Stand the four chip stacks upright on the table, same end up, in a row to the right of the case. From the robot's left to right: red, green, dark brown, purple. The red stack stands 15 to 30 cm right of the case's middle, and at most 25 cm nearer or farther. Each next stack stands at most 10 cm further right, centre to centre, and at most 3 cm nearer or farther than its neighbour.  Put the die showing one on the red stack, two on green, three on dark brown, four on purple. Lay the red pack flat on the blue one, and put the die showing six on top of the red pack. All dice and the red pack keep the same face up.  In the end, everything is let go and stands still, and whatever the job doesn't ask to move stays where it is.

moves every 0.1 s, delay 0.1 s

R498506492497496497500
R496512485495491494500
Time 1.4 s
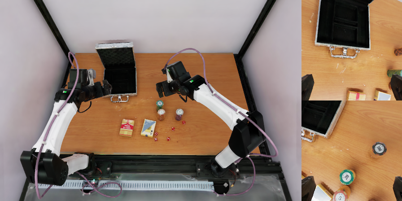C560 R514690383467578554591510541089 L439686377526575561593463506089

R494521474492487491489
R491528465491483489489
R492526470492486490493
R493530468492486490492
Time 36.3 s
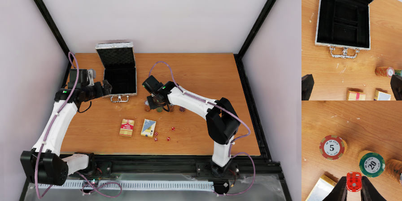C560 R501714374486592536594501533015 L439686377526575561593463506089

R470502510500494499490
R471502509500493499490
R479499505500494500490
R487499504500496500490
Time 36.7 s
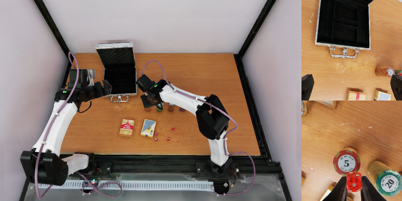C560 R493718377486593534593500537015 L439686377526575561593463506089

R492500503
R494502503
R494503504
R494503505
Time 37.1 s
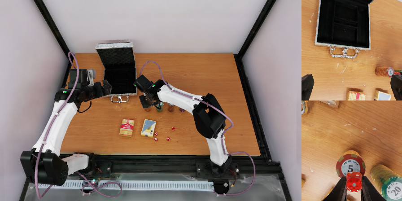C560 R493720378487593533593499538015 L439686377526575561593463506089

R495504505502499501490
R496506505
R498507504
R499506503
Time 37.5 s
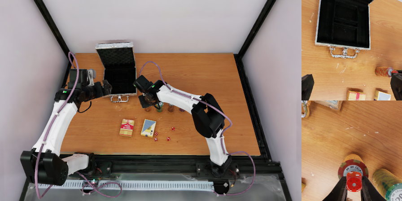C560 R491721379485593535592500538015 L439686377526575561593463506089

R500504502
R500502501
hold
hold
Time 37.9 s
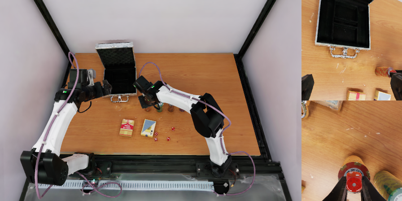C560 R491722379485593535592500538015 L439686377526575561593463506089

R501501500500500499527
R501501500500500499527
R501501500500500499523
hold
